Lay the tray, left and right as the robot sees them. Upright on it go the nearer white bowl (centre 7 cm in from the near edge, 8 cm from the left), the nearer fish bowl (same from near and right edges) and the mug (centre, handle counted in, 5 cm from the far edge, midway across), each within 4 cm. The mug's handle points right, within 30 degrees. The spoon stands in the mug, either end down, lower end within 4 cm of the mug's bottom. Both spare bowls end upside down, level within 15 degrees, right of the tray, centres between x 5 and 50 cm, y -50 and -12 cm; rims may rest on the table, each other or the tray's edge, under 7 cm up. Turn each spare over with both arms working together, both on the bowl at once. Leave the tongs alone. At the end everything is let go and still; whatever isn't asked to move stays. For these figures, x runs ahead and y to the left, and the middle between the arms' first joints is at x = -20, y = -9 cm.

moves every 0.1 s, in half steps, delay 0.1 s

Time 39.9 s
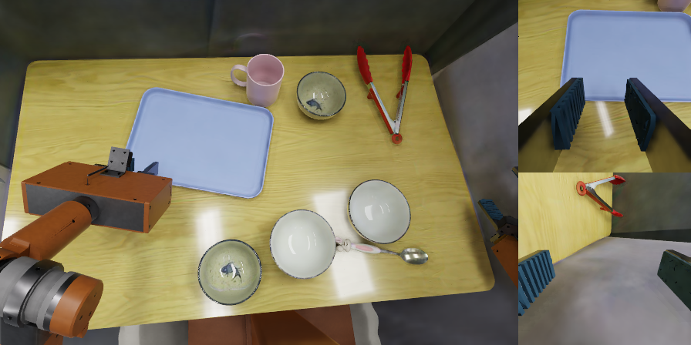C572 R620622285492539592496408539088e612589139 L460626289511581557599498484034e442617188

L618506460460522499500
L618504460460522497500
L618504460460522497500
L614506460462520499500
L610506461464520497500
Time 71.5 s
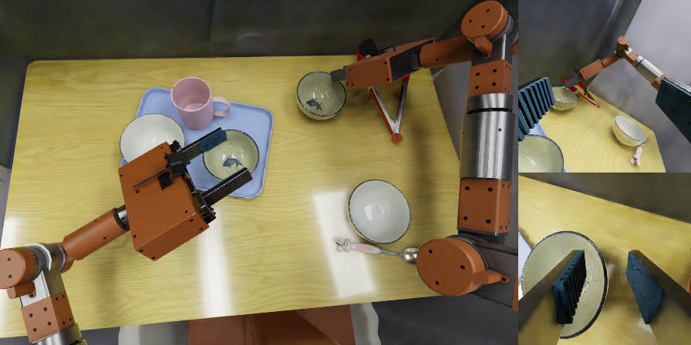C572 R554639352449578536579526556034e576594250 L497601289584484552541457420088e468612180

R495534494
R498518496
R500506498500498500467
R500502498500498500467
R500500500500500498478
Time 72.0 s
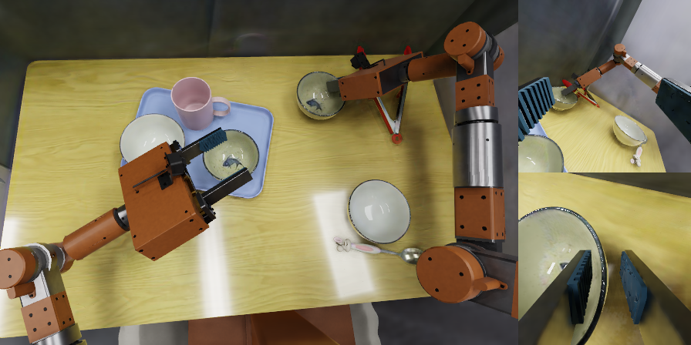C572 R553646351448578535578527556017e577595248 L497601289584484552541457420088e468612180

R500500500500500500490
R500500500500500500492
R500500500500500500492
R498500500500500500492
R500488500
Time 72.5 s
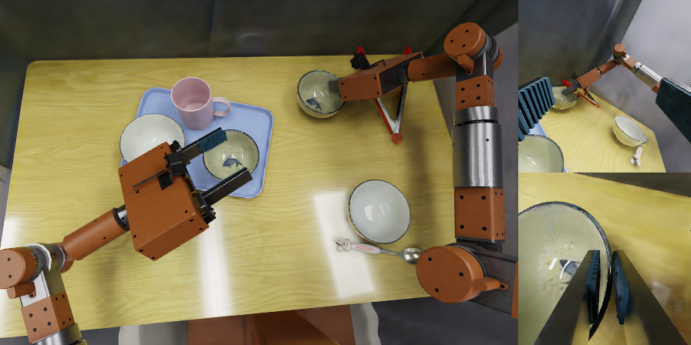C572 R553646351449578535578526556010e577595248 L497601289584484552541457420088e468612180

R500476500
R491458493506494501492
R485442487512488503492
R472424474522478506492e508520473
R463414463532470507492e521530466
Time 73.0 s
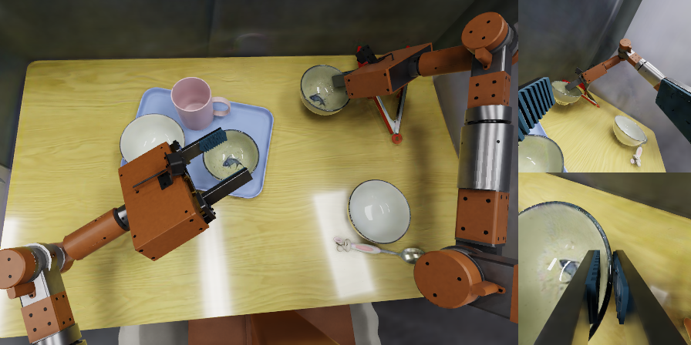C572 R551635348445576536574523564010e577596246 L497601289584484552541457420088e468612180

R454416450540460507492
R441418437545452510492
R440420433549450510492e548538460
R438422430551450510492e561538469
R442430429551448510492
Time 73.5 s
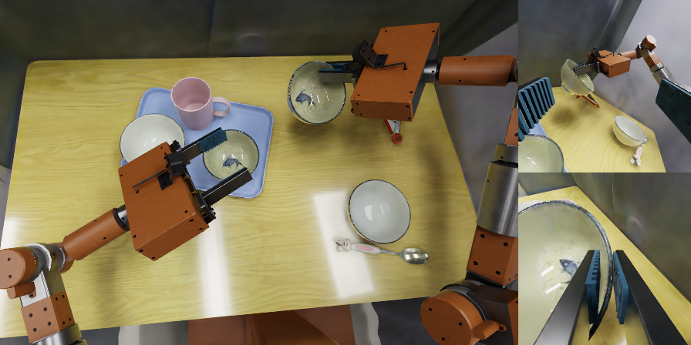C572 R535611333423553535538494592010e583604237 L497601289584484552541457420088e468612180

R440432429549446510492
R440436433549448510492
R441440435549450510492
R452452446540460507492
R461462459532468507492
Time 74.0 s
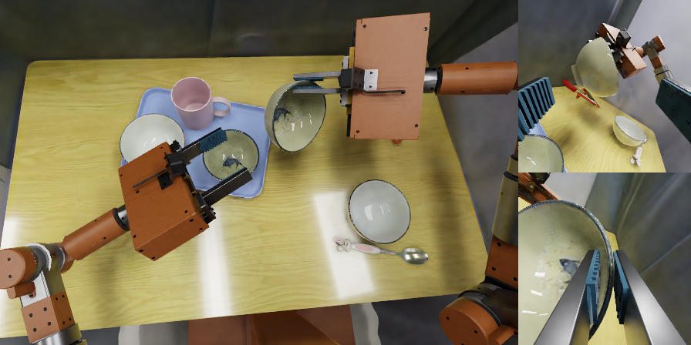C572 R518593313406532512494451587010e593608236 L497601289584484552541457420088e468612180

R474472472522478506492
R483484483514486503492
R491492493506494501492
R498498500
hold
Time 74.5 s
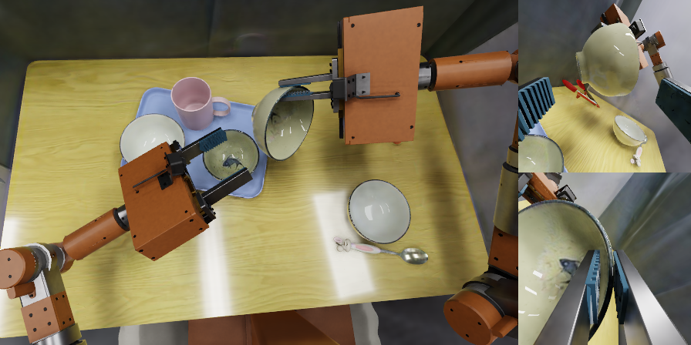C572 R513588307404528501483438577010e595607240 L497601289584484552541457420088e468611180

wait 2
L506496504
L511492507498500498500
L521488512
L531484517
L533484519e503500506
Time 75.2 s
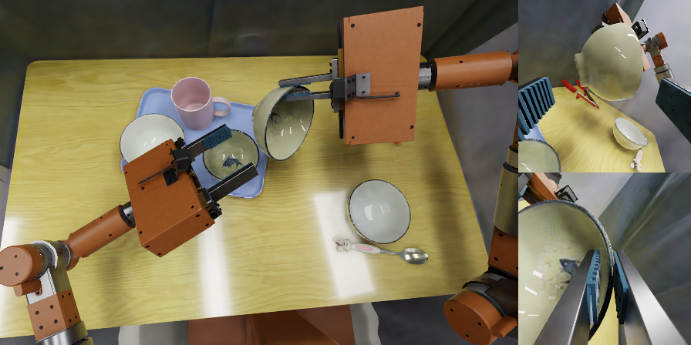C572 R513588307404528501483438577010e595607240 L500600291584484553542456421088e470611181

L532488521e496502506
L531492517
L525494514
L515496509
L509498507e482506496
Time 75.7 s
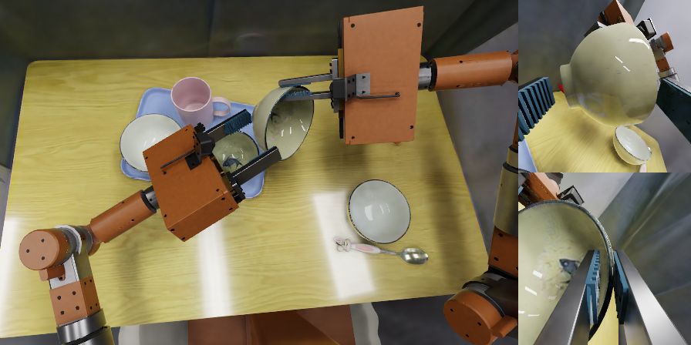C572 R513588307404528501483438577010e595607240 L507597296584484553542456420088e472611183

L506500503498500500460e478508494
L502502496498502500460
L500500500500500500460
L500500500500500500460
L500500500500500500460
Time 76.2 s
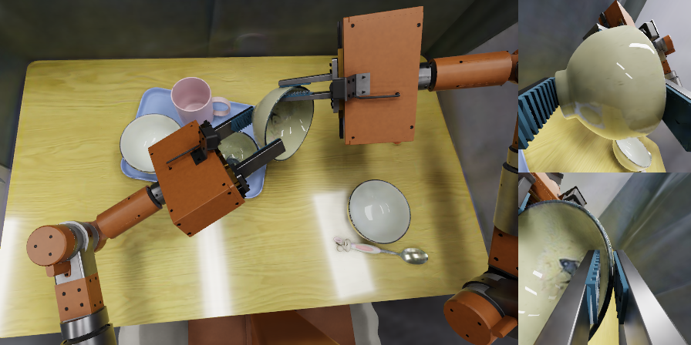C572 R513588307404528501483438577010e595607240 L509596297583483553542455421077e470611183

L500500500500500500460
R502498498504500504492 L500500498504500504490
R504498496507500509492 L500500500507500509490
R506500495513500515492 L502500500513500515490
R509500493518500522492 L502500498518500522490
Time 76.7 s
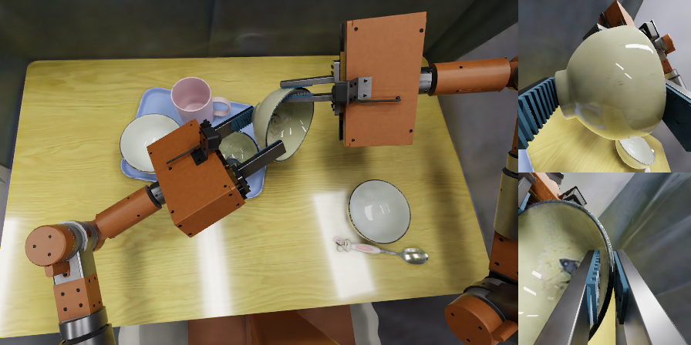C572 R514587307403523502486434574010e596608237 L509596297584485552544461419077e469612183

R513502491522500526492 L502500496522500526490e470510501
R515504489526500528492 L502500498526500530490e468510501
R515506487526500530492 L502502496526502530490
R515506487526500530492 L502500496526500530490
R515508489526500530492 L502502498525500532490
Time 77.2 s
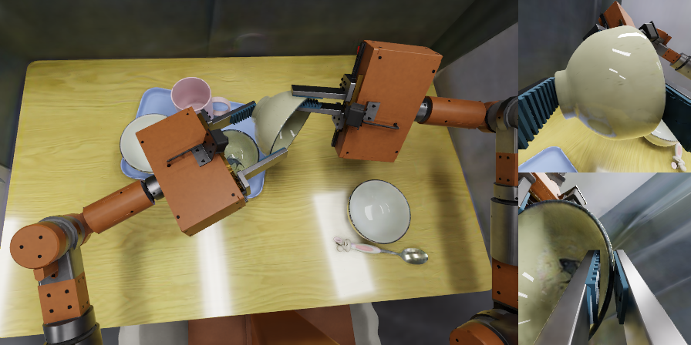C572 R517587304400494504507418556010e599612226 L510596296586496551550495414077e464613184

R515508491525500532492 L502500498525500532490
R513510491525502532492 L502500498526500530490
R513510491526502530492 L502502496526502530490
R511510493522500526492 L502502498524500526490
R508508495520500524492 L502500500520500522490
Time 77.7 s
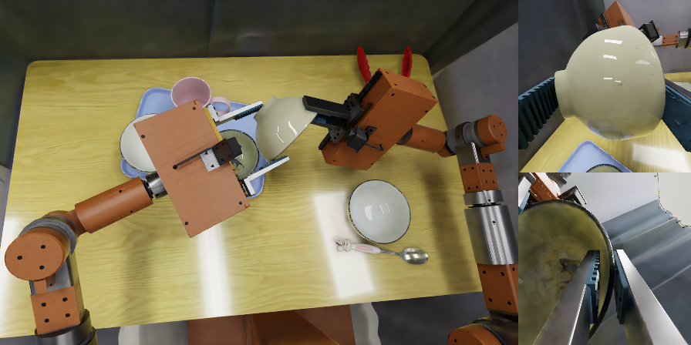C572 R521589301407464499534412534010e598612224 L511597296585510551546531417077e462614185

R506506497513500517492 L500502498513500517490
R504504500507500509492 L500500498507500511490
R502502500504500504492
hold
hold
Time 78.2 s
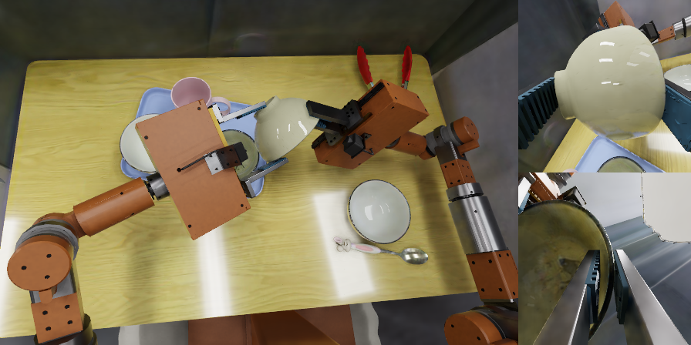C572 R522590300412454495544414527010e597611227 L511597295584515552542543420077e461614184

hold
hold
R500500500500500500524
R500500500500500500524
R500500500500500500517
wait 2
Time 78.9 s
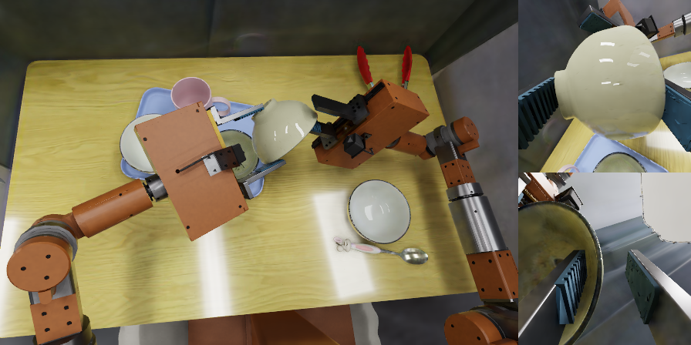C572 R522589300412453495544414527033e597611227 L510599295583516553542543420077e461614184

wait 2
R504500496
R509502493
R519506488 L498498502
R528510482 L494498505
R534516477492504497500 L491500509502500502490
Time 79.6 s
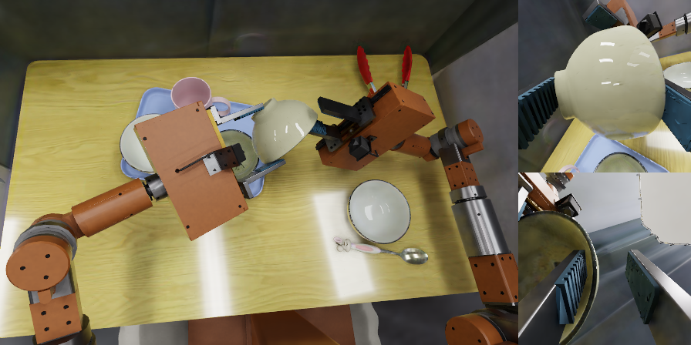C572 R524589298412453495545414526033e598612224 L510598295584516552542543420077e461614185

R538518473484508497500 L491500511
R541522467472510494500 L504512518509502515490
R541526465463512491500 L518524524516504527490
R539528463453518490500 L540536527521506538490
R537528463445522489500 L556550531526506546490
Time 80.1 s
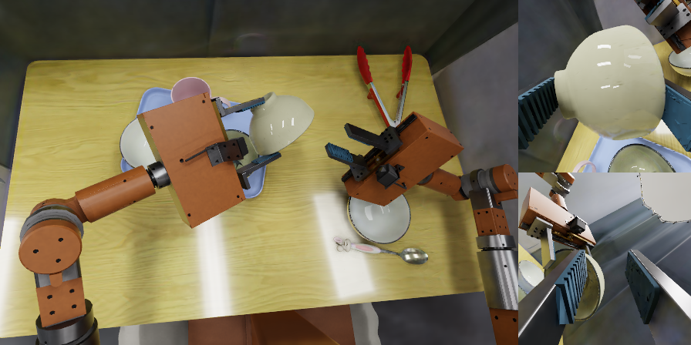C572 R536595291410460515542420543033e600614203 L511603300581526553532557424077e460615189

R535528465445522487500 L574560532532508553490
R533524467445520487500 L585570533533510559490e535492517
R525520470455516492500e490470407 L588574532531510557490e529492516
R520516476464514493500e494474429 L586576529529510555490
R514512481476510494500 L572578524524506544490
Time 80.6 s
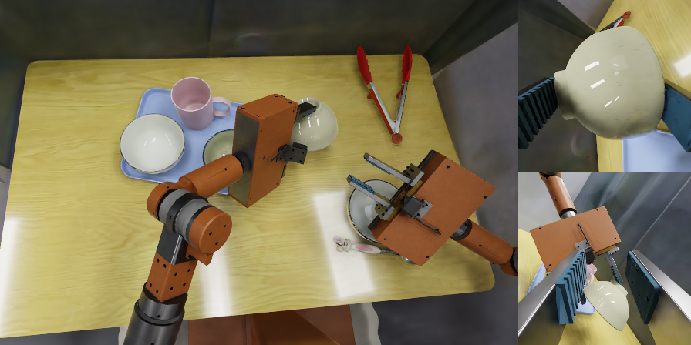C572 R544602283412485545545443569033e597608174 L531623310564549559488582445077e468613194

R509506489486506497500 L558578521519506534490
R504502494492502499500 L541574512512504523490e493502513
L528564506507502515490e483506513
Re518504496 L512548503503502508490
Re520504496 L502536500
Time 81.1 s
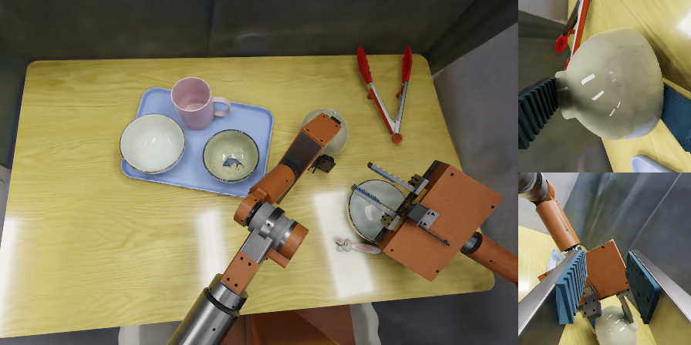C572 R546603282414491550547449572033e595605168 L543641315554555564465584458076e472612196

L500518500
L500508498
L500504500e485504507
Le485504509
hold
